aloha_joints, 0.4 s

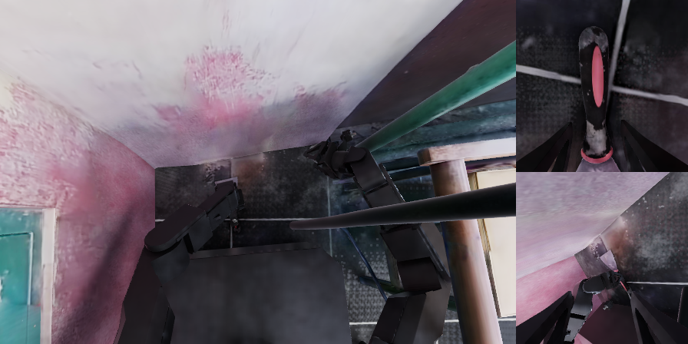R joints -33 43 37 -89 -112 -48 51, 466 -231 294, 25 60 -76, -48 -60 -64, 60. L joints 39 0 -86 37 -87 -43 58, 341 38 25, -36 -5 -93, -16 99 1, 47. Camera 306 -11 1138, 15 -6 -99, -8 -100 4
[0.679, 0.002, -1.493, 0.652, -1.513, -0.755, 1.008, 0.47, -0.569, 0.744, 0.652, -1.545, -1.949, -0.830, 0.882, 0.60]

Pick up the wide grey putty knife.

[0.669, 0.008, -1.485, 0.634, -1.507, -0.744, 1.003, 0.48, -0.569, 0.744, 0.652, -1.545, -1.949, -0.830, 0.882, 0.60]
